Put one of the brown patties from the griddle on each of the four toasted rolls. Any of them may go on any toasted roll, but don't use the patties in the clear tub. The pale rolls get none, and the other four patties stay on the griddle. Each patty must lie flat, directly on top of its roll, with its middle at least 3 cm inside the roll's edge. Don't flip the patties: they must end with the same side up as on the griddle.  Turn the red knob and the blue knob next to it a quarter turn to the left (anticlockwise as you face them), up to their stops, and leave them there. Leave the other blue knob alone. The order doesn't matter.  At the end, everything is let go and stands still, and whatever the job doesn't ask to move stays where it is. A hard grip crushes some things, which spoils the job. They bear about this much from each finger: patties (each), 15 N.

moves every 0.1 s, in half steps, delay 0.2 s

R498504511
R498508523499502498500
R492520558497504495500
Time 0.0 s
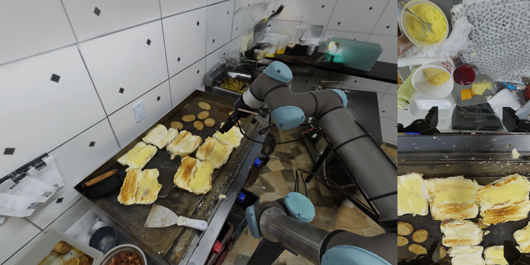C541 R528625401459587527448502415087 L373622162457586527449501414087

R490532587493506493500
R484544630491508489500
R480554661489510486500
R476562684486512485500
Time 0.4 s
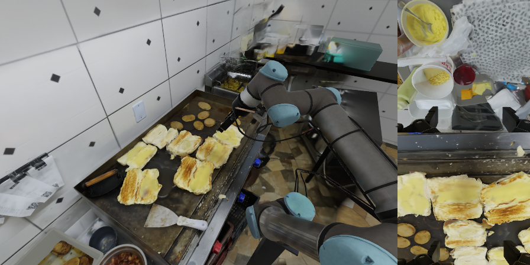C541 R527628409462589526446501416087 L373622162457586527449501414087

R474568700486512485500
R474572707485514484500
R472574711485514484500
R473576713486514483500
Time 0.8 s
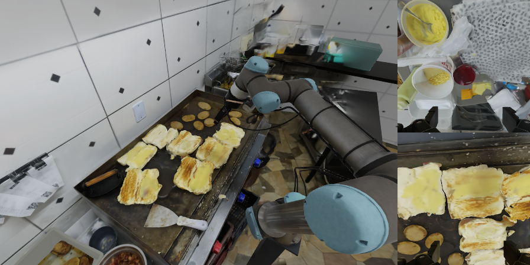C541 R524634428467592522443500418087 L373622162457586527449501414087

R473576713486514483500
R473576713486514483500
R473576713485514484500
R471576714485512484500
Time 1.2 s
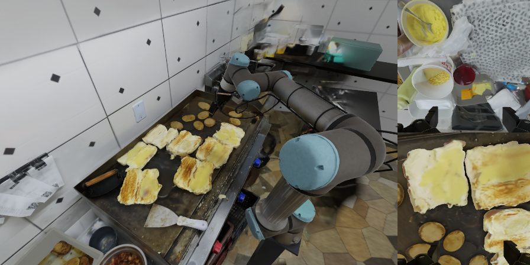C541 R521644456476596518438499422087 L373622162457586527449501414087

R472578711484512482500
R472578711484512482500
R472578711484514482500
R472578711485514484500
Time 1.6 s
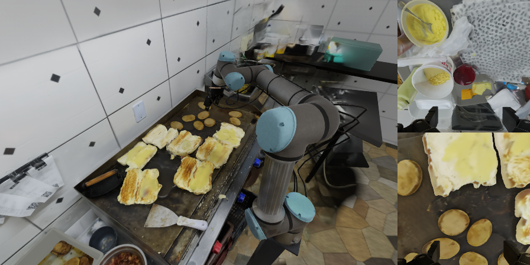C541 R518653482484598512433499425087 L373622162457586527449501414087

R474578710485514484500
R475576704485514484500
R475576697485512484500
R479568673487512484500
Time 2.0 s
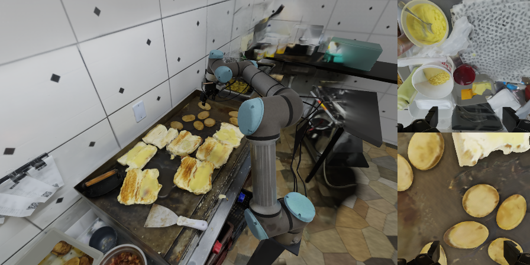C541 R514662508492599507429499430087 L373622162457586527449501414087

R481560651489510486500
R484548612492508491500
R488538581493506493500
R494528547495504496500
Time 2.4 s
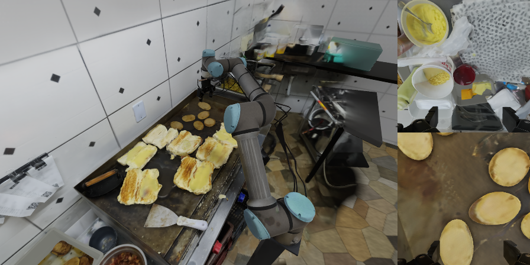C541 R512668527497600502426499433087 L373622162457586527449501414087

R497520525
R500512512
R500506507
R500502504
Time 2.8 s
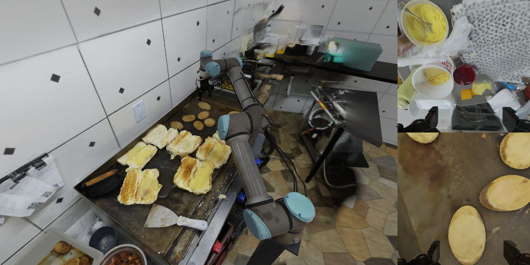C541 R511672535499600502425500434087 L373622162457586527449501414087

hold
hold
R501496502
R501496502
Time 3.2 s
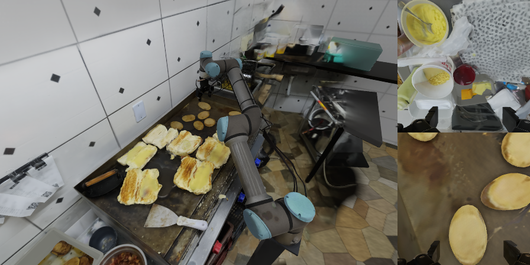C541 R511673535499600502425500434087 L373622162457586527449501414087

R501494502
R499490503
R499492503
R499494503
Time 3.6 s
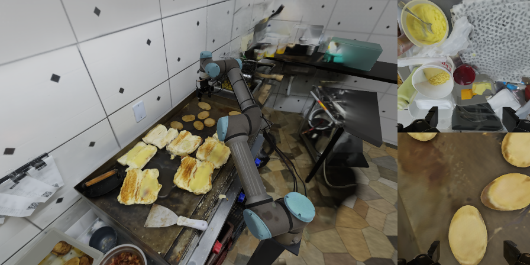C541 R511673535499600501425500434087 L373622162457586527449501414087

hold
hold
hold
hold
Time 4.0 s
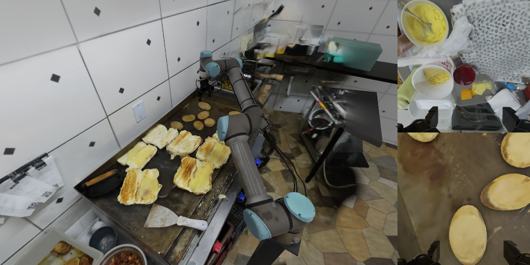C541 R511672535499600502425500434087 L373622162457586527449501414087

R499512503500496500492
R497524507499492498492
R498550508497490499492
R498572511497488499490
R497578509499490498500
R499580506499494498500
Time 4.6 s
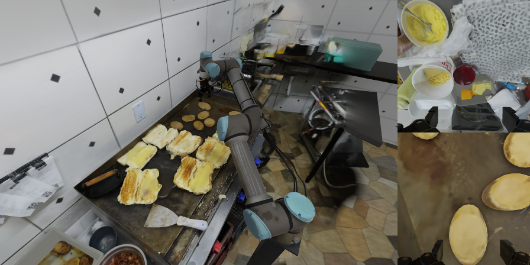C541 R511674536499600502426500432079 L373622162457586527449501414087

R500562500
R499552498
R499536498
R499522498
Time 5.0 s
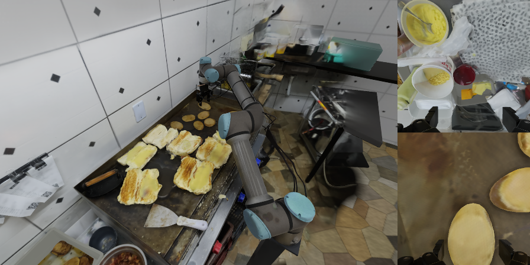C541 R511683537500600501428500430077 L373622162457586527449501414087

R499512498
R499506498
R499502498500498500492
R499502498500498500492
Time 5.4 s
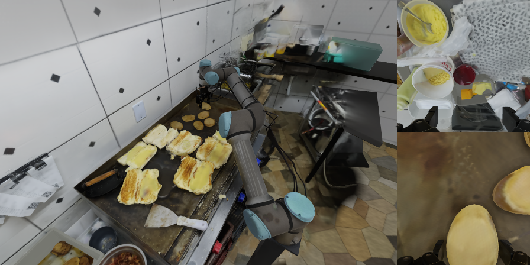C541 R511687537500600501428500430077 L373622162457586527449501414087

R499500498500500500492
hold
hold
hold
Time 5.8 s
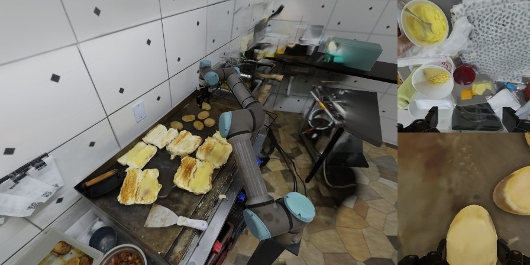C541 R511687537500600501429500430070 L373622162457586527449501414087

hold
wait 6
R500492500
R500486500
R500468500
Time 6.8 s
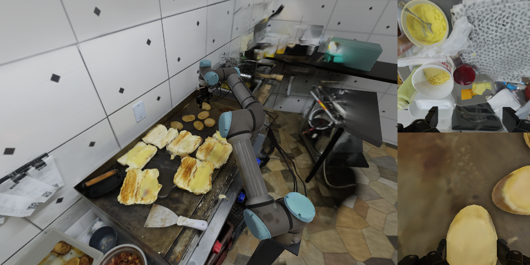C541 R510687536500600501428500430070 L373622162457586527449501414087

R500454500
R500442500
R500432500
R501440497
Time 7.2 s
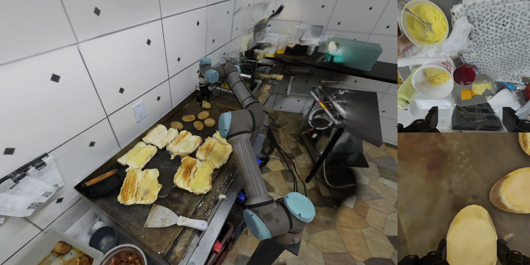C541 R510681537500600501428501430070 L373622162457586527449501414087

R501452497
R501470497
R500484500
R500496500
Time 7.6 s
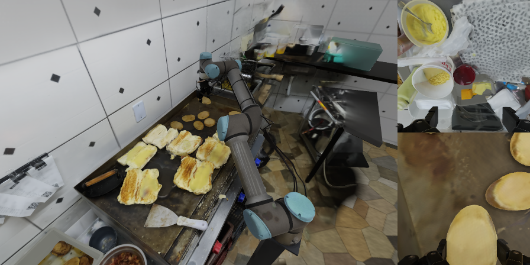C541 R510674536499600502428501430070 L373622162457586527449501414087

R499500503
R499504503
R499504503
R499504503
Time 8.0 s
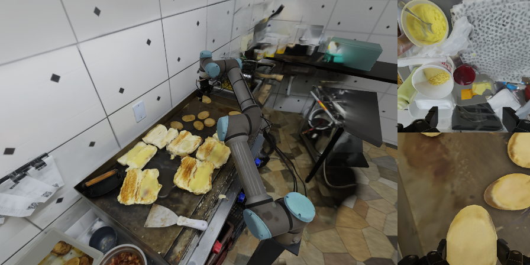C541 R510673536499600503428501430070 L373622162457586527449501414087

hold
hold
hold
hold
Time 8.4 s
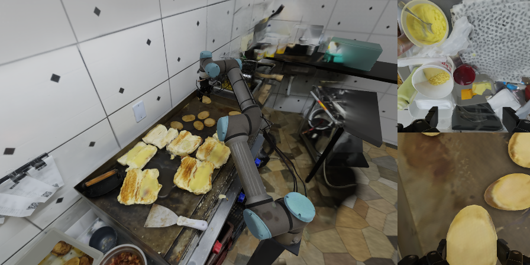C541 R511673536499600503428501430070 L373622162457586527449501414087

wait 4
R498492489500500500500
R494488480
R486476449
R478462421
R467460379
R460464342500498500500
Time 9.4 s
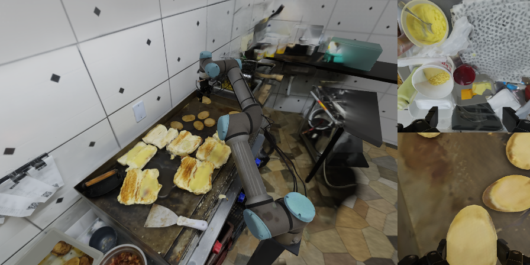C541 R510673534499600502428501430070 L373622162457586527449501414087

R455474315
R451484298
R448492291500496500500
R446496287
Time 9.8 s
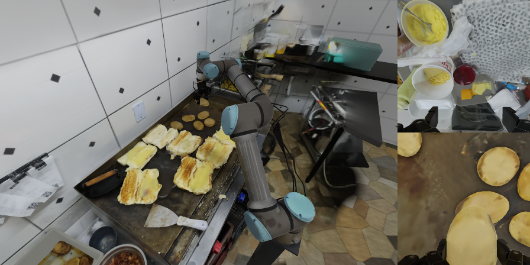C541 R505669518499600502429501430070 L373622162457586527449501414087

R445500286
R445500286499496498500
R446500287
R446500287
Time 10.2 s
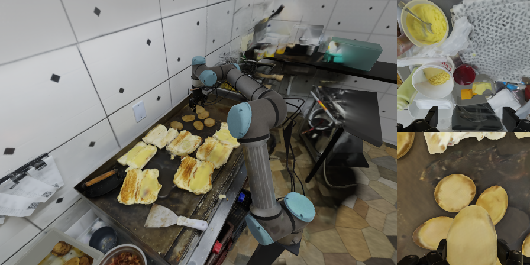C541 R499668493499600501430500429070 L373622162457586527449501414087

R446500287
R446500287
R449502300500498500500
R452504312
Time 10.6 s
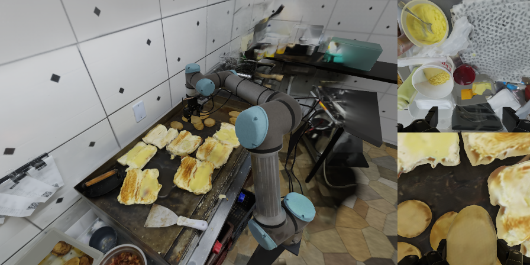C541 R492668467500600501430501428070 L373622162457586527449501414087

R460516342
R469528370
R476544404
R482556428
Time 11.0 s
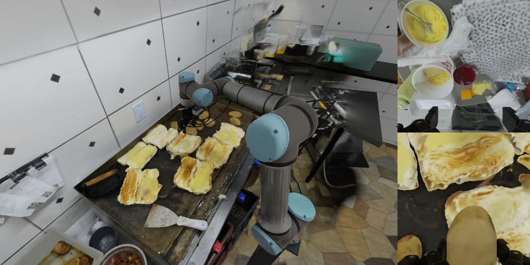C541 R486669445500600501431500428070 L373622162457586527449501414087

R489556453
R492550469
R495534482
R498520489
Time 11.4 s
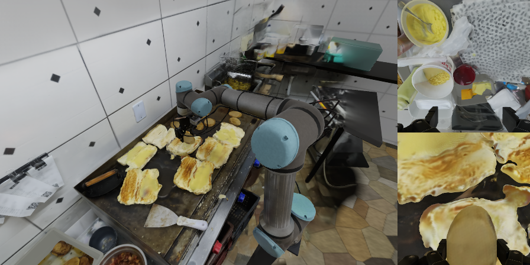C541 R484676435500600501431500428070 L373622162457586527449501414087

R498510494
R498506497
hold
hold
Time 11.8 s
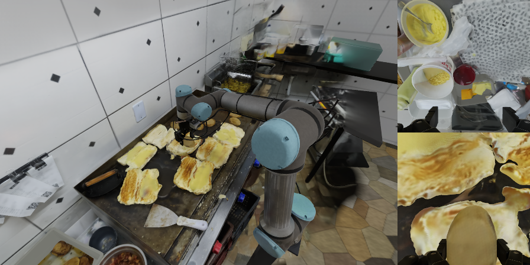C541 R484679434500600501431500428070 L373622162457586527449501414087

hold
hold
hold
R501498502498498501511
R501498502498498501511
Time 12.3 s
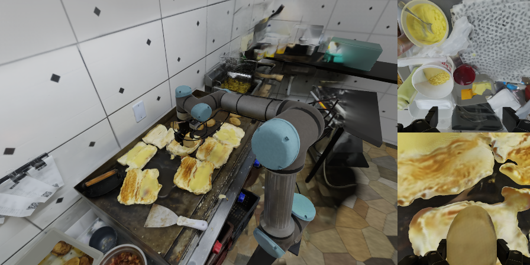C541 R484679433500600501431501428070 L373622162457586527449501414087

R500498500498498501511
R501498502500500500511
R500486500
R500474500
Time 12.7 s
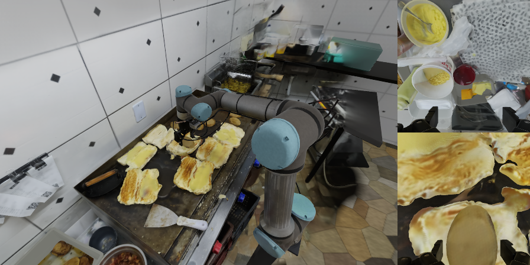C541 R483679433499600500432500427081 L373622162457586527449501414087

R496454512
R491434523
R475438561500498500500
R462450596
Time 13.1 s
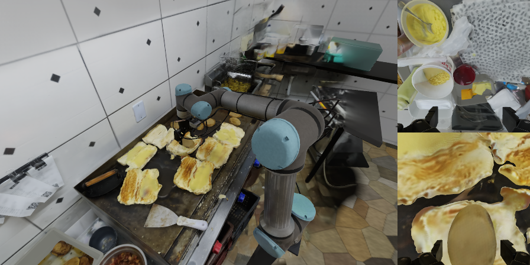C541 R483677434500600500431500427081 L373622162457586527449501414087

R446468637499496498500
R433478669499494498500
R426496684500494500500
R426512691500494500500
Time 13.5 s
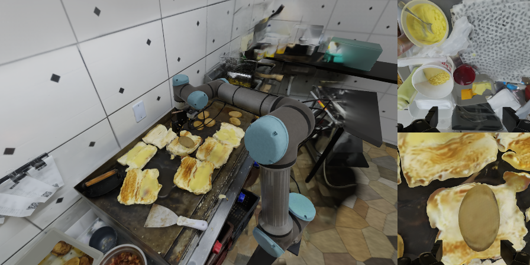C541 R478669447500600500432500426081 L373622162457586527449501414087

R432526672500494500500
R441536652
R455536615
R466532584
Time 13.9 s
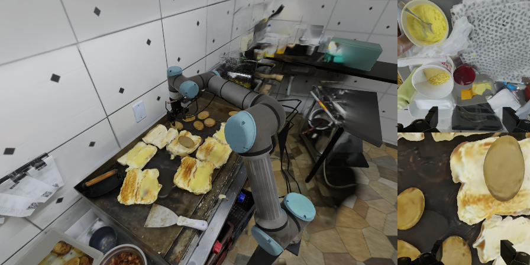C541 R469670469500600500434500425081 L373622162457586527449501414087

R479524552
R486516530
R494510516
R495506508
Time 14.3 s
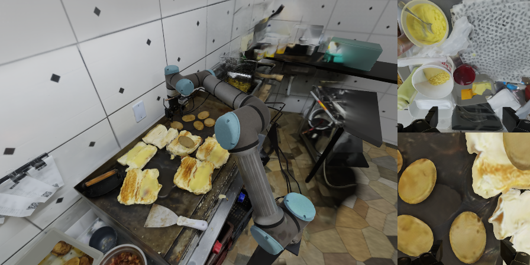C541 R466674478500600500435500424081 L373622162457586527449501414087

R498504504
hold
hold
hold
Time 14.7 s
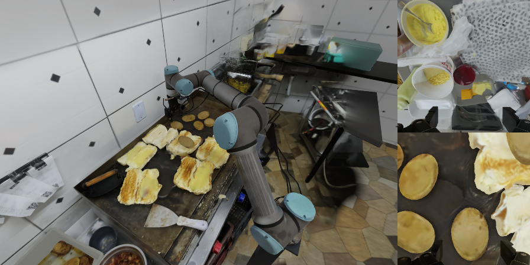C541 R465674480500600500435500424081 L373622162457586527449501414087

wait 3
R498502501500496500507
R497504502500496500507
R494508502500494500507
R492508503500492500506
R491510504500492500500
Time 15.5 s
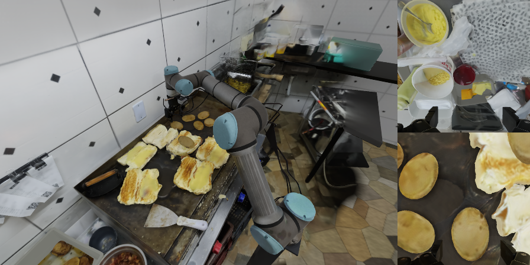C541 R465675480500600500436500424087 L373622162457586527449501414087

R492510505500492500500
R490510507500492500483
R490510507500492500483
R490510507500494500483
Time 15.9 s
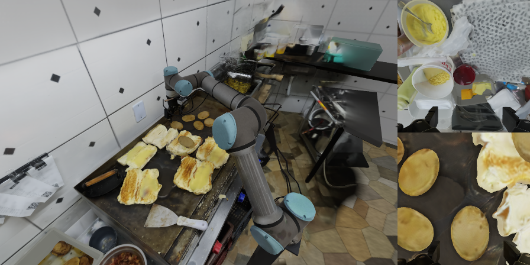C541 R464676480500600500438500422087 L373622162457586527449501414087

R492510505500494500490
R493508504
R494504502
R496502500
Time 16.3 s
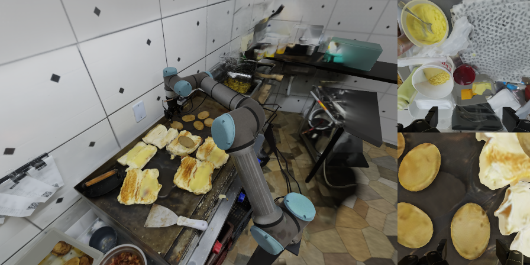C541 R463677481500600500440500420070 L373622162457586527449501414087

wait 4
R500512500
R500524500
R500540500
R500554500
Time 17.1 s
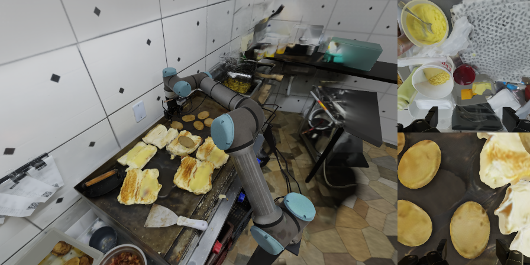C541 R463678481500600500441500419070 L373622162457586527449501414087

R503556498
R507552496
R513538491
R518524488
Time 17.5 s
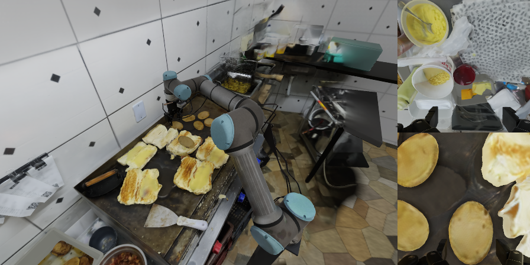C541 R462683481500600500441500419070 L373622162457586527449501414087

R517510489
R515502493
R509498496
R506498498
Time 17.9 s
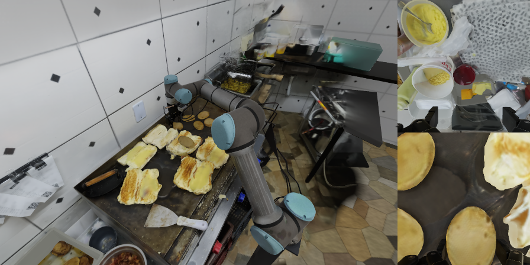C541 R464688480500600500441500419070 L373622162457586527449501414087

R504496500500500500495
R504496500500500500495
R503496501500500500495
R503496501
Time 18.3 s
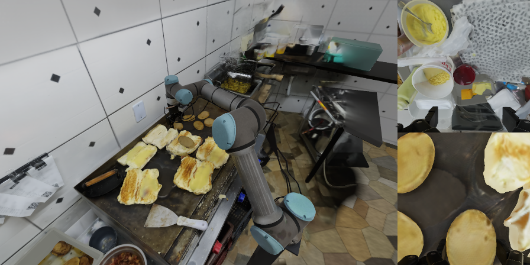C541 R464688479500600500441500419070 L373622162457586527449501414087

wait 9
R498494501
R500486500
R500468500
R500452500
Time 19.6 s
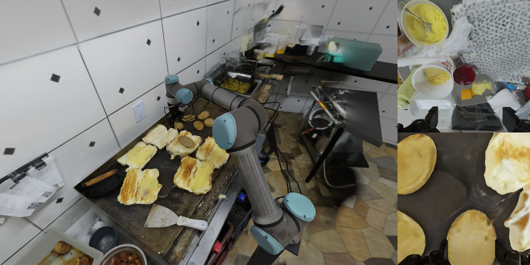C541 R465687480500600500441500419066 L373622162457586527449501414087

R500436500
R500424500
R499432498
R499442498
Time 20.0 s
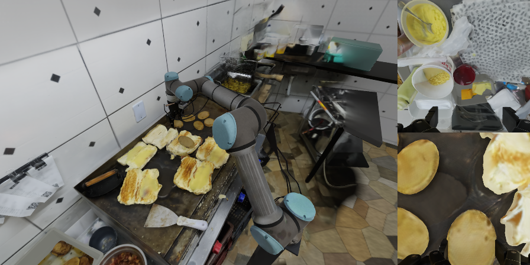C541 R465681480500600500441500419066 L373622162457586527449501414087

R499460498
R502476499
R502486499
R500492500
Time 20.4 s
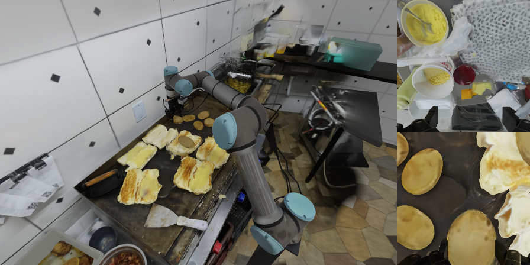C541 R465675480500600500441500419066 L373622162457586527449501414087

R500496500
hold
hold
hold
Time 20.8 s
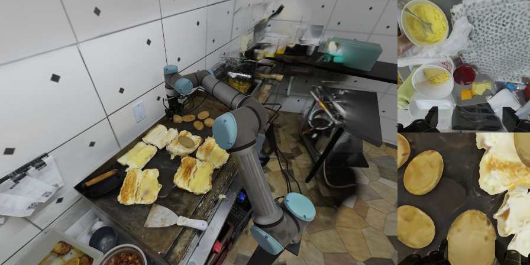C541 R465674480500600500441500419066 L373622162457586527449501414087

hold
R497494488500498500500
R495488477
R485476440500492500500
R478468407500486500500
R467470364500480500500
R459474329500476500500
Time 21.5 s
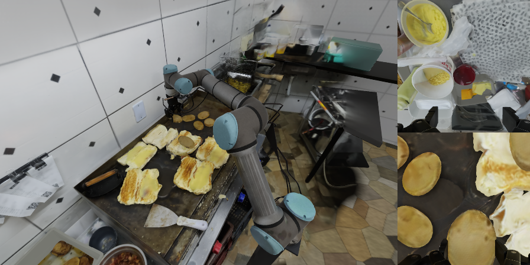C541 R464672477500600500442500419066 L373622162457586527449501414087

R452484305500474500500
R449494288500472500500
R449500281500472500500
R448504276500470500500
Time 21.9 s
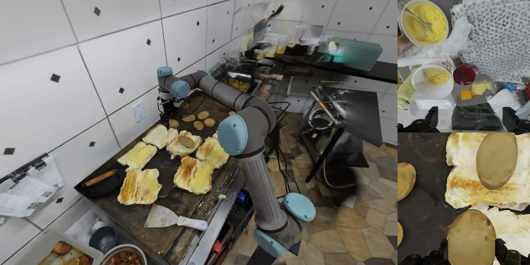C541 R459669458500600500450500414066 L373622162457586527449501414087

R447506275500470500500
R448508272500470500500
R448508272500470500500
R448508272500470500500
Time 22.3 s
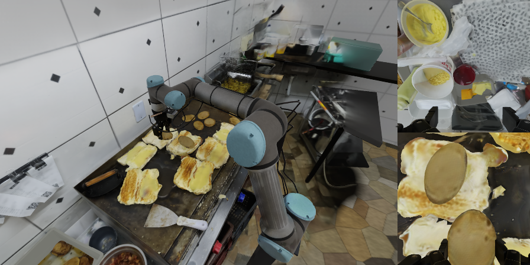C541 R453669432500600500461500408066 L373622162457586527449501414087

R448508272500472500500
R446508273500472500500
R449508281500472500500
R452508288500472500500
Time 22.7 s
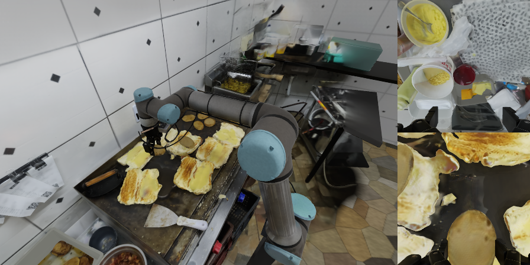C541 R446669401500600500474500403066 L373622162457586527449501414087

R459520319500476500500
R465530346500480500500
R475548383500486500500
R481562415500492500500
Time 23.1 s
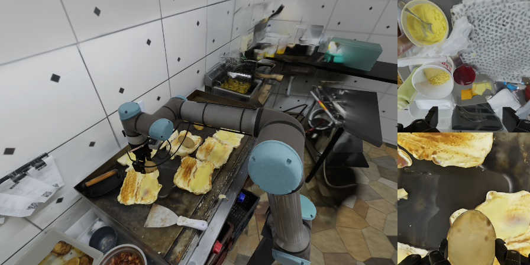C541 R440670380500600500484500401066 L373622162457586527449501414087

R488566444
R492564462
R496548479
R497534488
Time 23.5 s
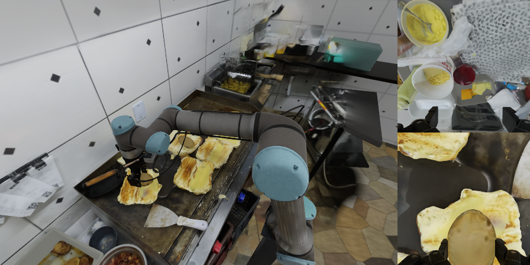C541 R438676368500600500488500401066 L373622162457586527449501414087

R498522494
R500514496
R501510497
R501508497
